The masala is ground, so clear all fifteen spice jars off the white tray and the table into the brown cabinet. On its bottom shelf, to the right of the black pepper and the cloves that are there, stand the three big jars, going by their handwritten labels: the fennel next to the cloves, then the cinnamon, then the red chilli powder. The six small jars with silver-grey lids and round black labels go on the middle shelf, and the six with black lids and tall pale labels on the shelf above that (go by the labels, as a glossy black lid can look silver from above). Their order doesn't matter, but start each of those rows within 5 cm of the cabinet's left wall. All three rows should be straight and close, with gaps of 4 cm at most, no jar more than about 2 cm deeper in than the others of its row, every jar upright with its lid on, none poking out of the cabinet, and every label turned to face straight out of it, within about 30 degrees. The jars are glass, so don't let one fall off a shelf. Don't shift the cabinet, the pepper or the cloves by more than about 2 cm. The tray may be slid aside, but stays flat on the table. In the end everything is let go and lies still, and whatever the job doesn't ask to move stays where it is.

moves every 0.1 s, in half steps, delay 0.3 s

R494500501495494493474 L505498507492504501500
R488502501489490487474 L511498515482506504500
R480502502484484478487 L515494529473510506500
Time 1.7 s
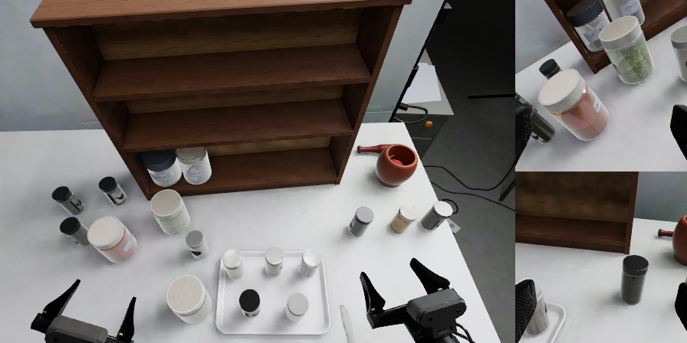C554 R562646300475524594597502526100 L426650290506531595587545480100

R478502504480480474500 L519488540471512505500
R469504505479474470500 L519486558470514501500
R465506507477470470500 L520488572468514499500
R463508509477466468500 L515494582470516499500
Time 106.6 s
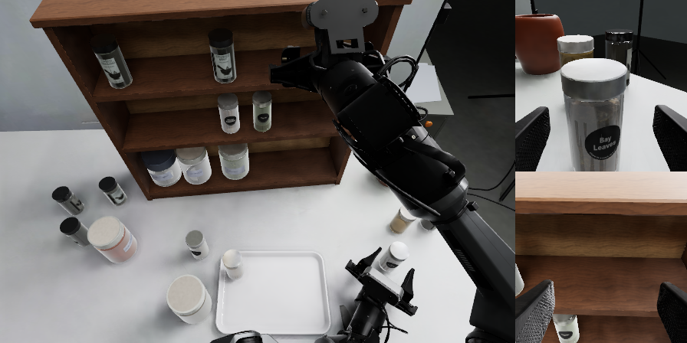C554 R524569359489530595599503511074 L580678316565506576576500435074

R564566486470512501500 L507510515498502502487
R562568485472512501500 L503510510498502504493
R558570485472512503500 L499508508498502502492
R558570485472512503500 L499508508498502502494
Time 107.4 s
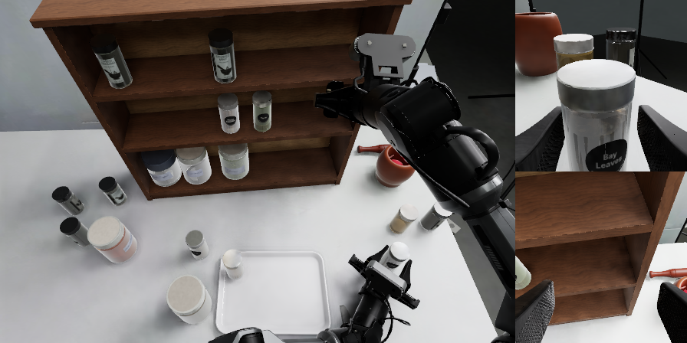C554 R543591357501559581600507494074 L583679319565506576576501435046

R551572487474514504500 L500488502498500500460
R551572487474514504500 L500470502
R551572489473514506500 L498466504500502502490
R551576489473514506500 L495460506
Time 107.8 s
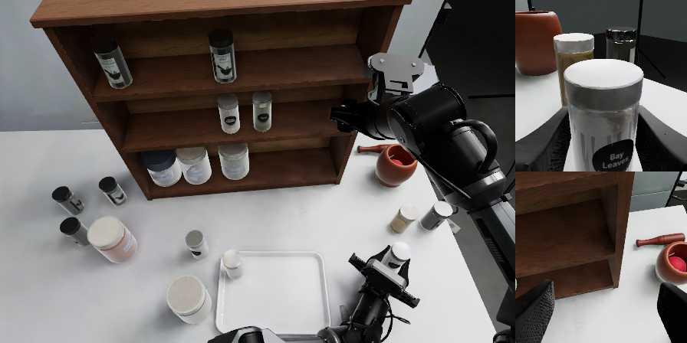C554 R552602355505571570599507486074 L583679319565507576576500435042

R549580490475514506500 L490450525500510498490
R549584490473516506500 L482442543500516498490
R549584490475516508500 L471436558498524496490
R549582490475516508500 L462430563496528496490
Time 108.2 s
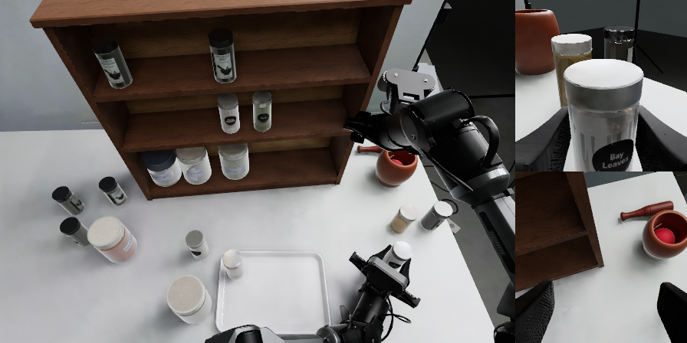C554 R560613354508580560597508477074 L583678319566510574574500433042

R549580488477516510500 L457430558494528497490
R549578490479516510500 L453428550492526499490
R545572490481516508500 L450426542492524501490
R541568490483516509500 L446424537492520503490
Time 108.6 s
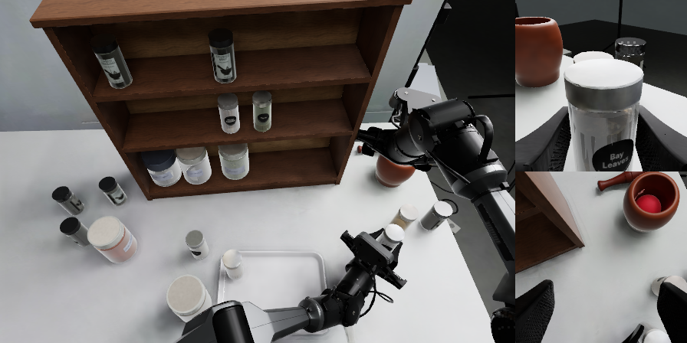C554 R568625352509587548594508467074 L578672328575513565565498424042

R533554493487512507500 L457432526496516502490
R533552493489512507500 L457430526496510502490
R533552491489512507500 L454426526498508504490
R533552489489514507500 L454426526498506504490
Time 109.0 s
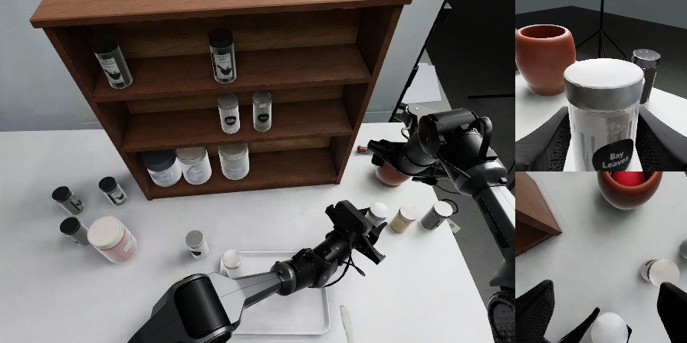C554 R575636350509592537590508458074 L569663337582520554556494417042

R531554489489514509500 L453418528500502504490
R533554489489514509500 L451416532500496502490
R531554489489514509500 L453416532500494502490
R531556485489514507500 L453412534502490502490
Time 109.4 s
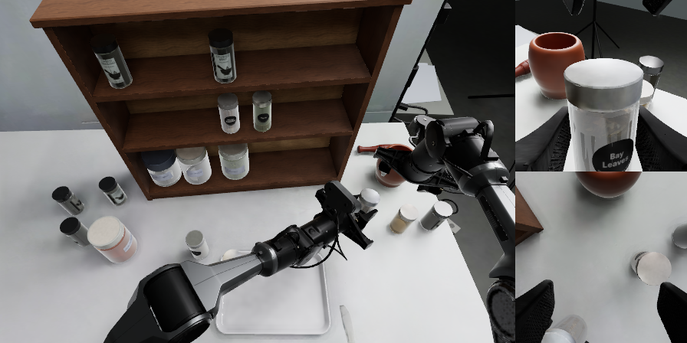C554 R580643348508595531587508451074 L562655341583526549552493415042

R531556485489514507500 L453408536504486502490
R531554485491514507500 L455406536506484503490
R531556485491514507500 L455412534506480501490
R521540488493510505500 L467428527506482499490
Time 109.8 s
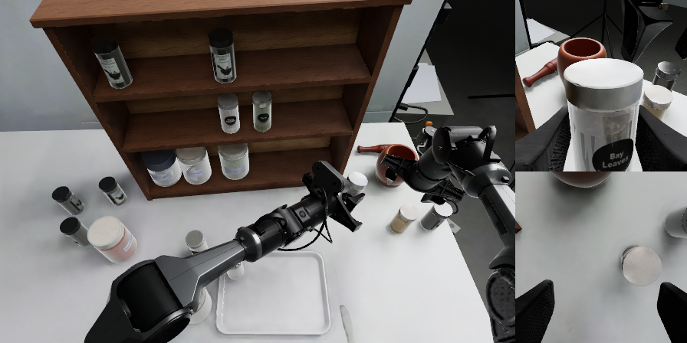C554 R585650346506597525582509444074 L553647347579532552556494418042

R521544488493510505500 L461430531508476499490
R517536489495508506500 L470438523508480497490
R517542489495508506500 L457434530508472497490
R513546489496508504500 L449428536509466495490
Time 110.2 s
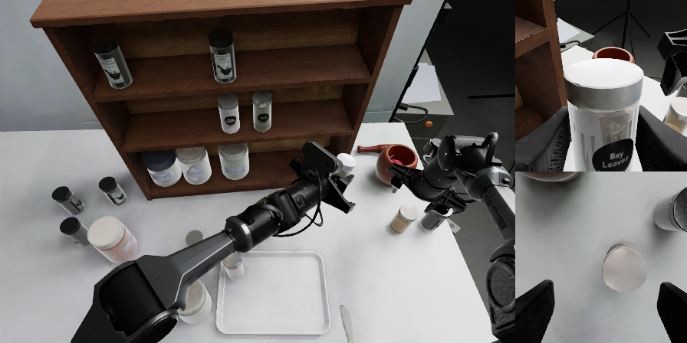C554 R590657344505598520578509438074 L546638353572535560565497424042

R509536493496506504500 L436428538513458493490
R505522494 L433428536515454493490
R504512496 L433430532517454489490
R502508496 L440434525519458490490
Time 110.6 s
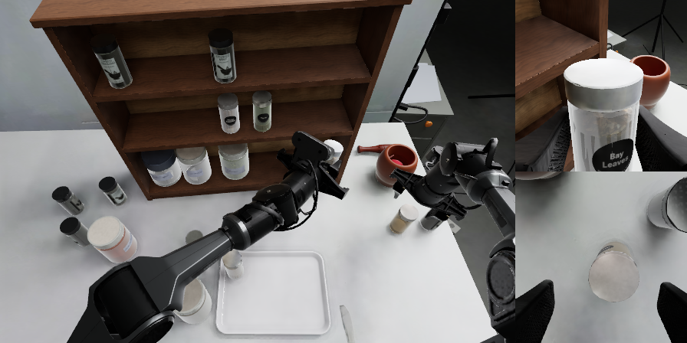C554 R592663343504598517576509435074 L538633359559534573578500437042

R502508496 L461444515517470489490
R502508496 L465446509519474490490
R502506496 L467450507519478490490
R500506496 L467454507519478490490
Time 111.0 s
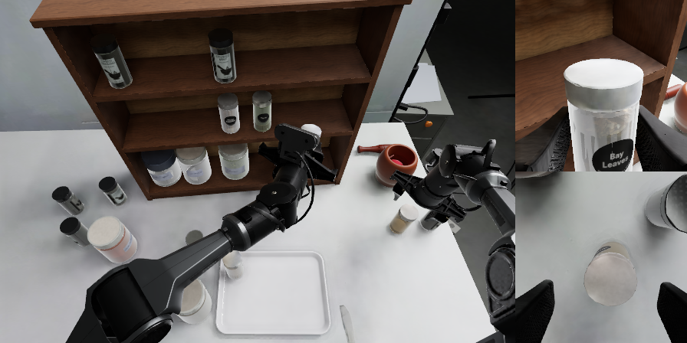C554 R592664343504599517575508435074 L527627365539528588591502459042

R500502498 L476462504515484493490
L480470502512486495490
L484476501512488497490
L486478501512488495490
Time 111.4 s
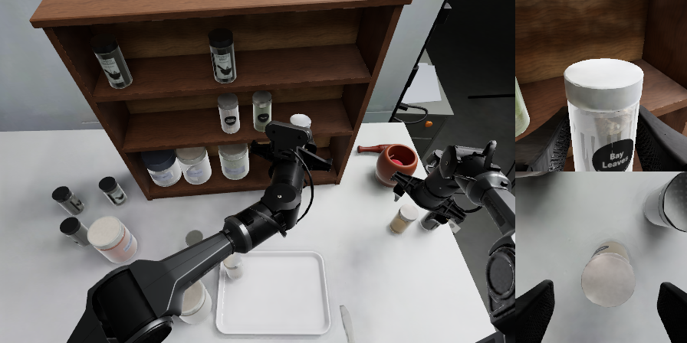C554 R593665343503599516575509434074 L521622367529519594596501471042

L488480501512490497490
L488482501510490497490
L492486501510492499490
L494486503508494499490
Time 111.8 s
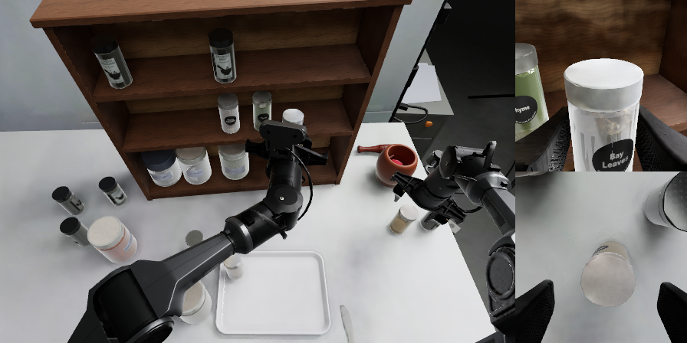C554 R593665342503599516575509434074 L518619369522513597598500478042

L498486502508498499490
L502486498506500499490
L500484498
L500486498
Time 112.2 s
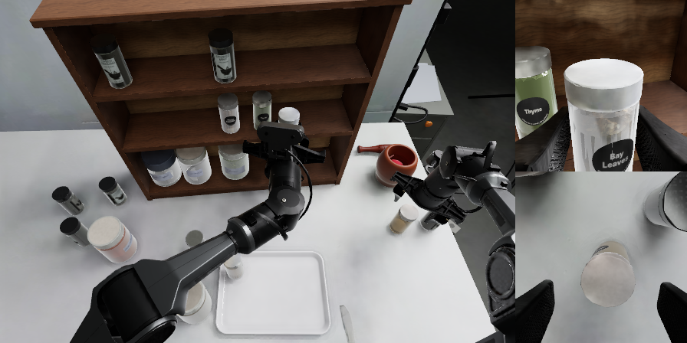C554 R593665342503599516575509434074 L516619369518510598598500482042

L500488498
L500488498
L500488498
L500492498
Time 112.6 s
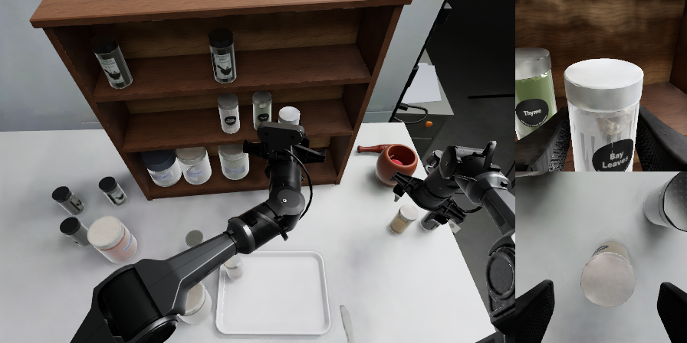C554 R593665342503599516575509434074 L516619370518509598598500482042

L500494498
L500494498
L500494498
L500496498
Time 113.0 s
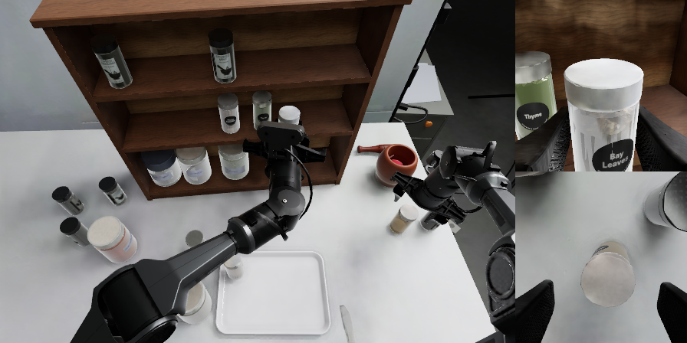C554 R593665342503599516575509434074 L516618370518508598598500482042

L502496498
L500496498
L500496498
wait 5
R502520500492500501500 L503498516
R502540502484500503500 L505496533
R502550502480500504500 L506498545
R500548500480500504500 L508510549
R500538498484500503500 L506520551
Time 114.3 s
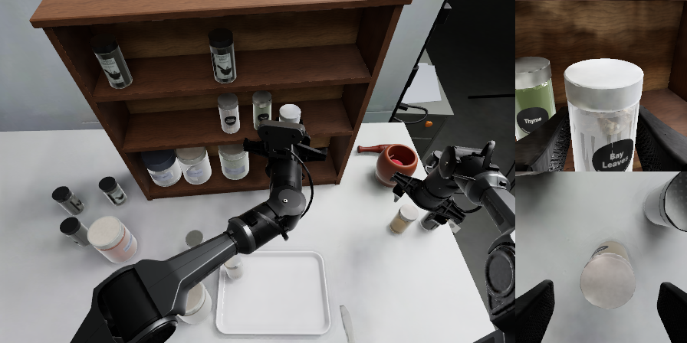C554 R593666343503599516575508434074 L517617370518507598598500482042

R500532500488500503500 L508522549
R500524500492500501486 L510520547
R500520500494500501486 L510520545
R500512500496500500487 L510520541
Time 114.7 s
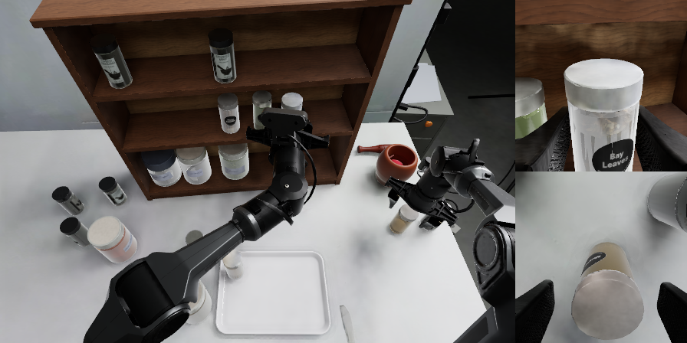C554 R593675343501600504574502433074 L518614376517506598598500483042

R500504502498500500494 L509520537
R500500504500500500492 L507522531
R500498502500500500494 L508524525
R500498502500500500460 L506528521
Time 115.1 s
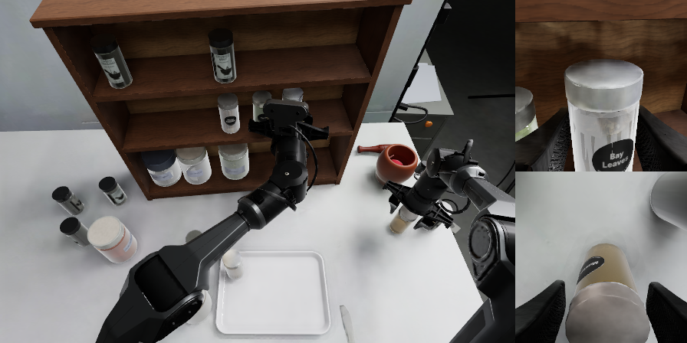C554 R593678343500600501574500433056 L519615383516506598599500484042

R500498502500500500460 L506530519
R500500502500500500460 L505526514
R500500502500500500460 L505518510
R500482500500500500460 L503514508500502500514
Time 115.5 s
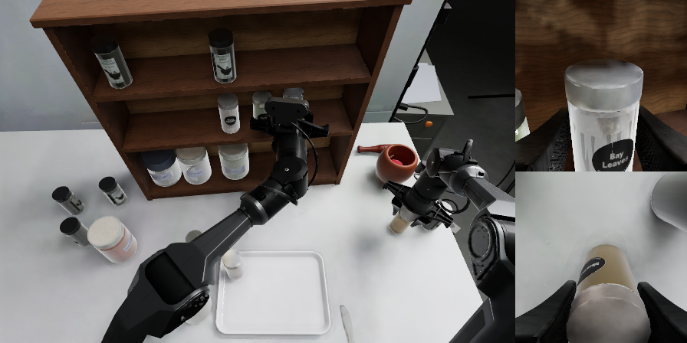C554 R593678343500600501574501433042 L519618385516507598599500484042

R500466500 L503512508500502500512
R496460500500496500490 L503512508500502500510
R492458501502492500490 L503516510
R482462502504482498490 L502518502
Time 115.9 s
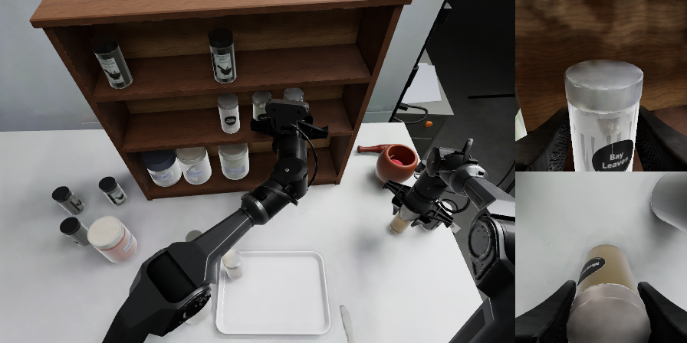C554 R593678343500600500574500433042 L519619386516507598599501484048

R469466505506474499490 L500516496
R457474504508464499490 L497512486
R449478504508456497490 L496504478
R446482501506452499490 L493496469
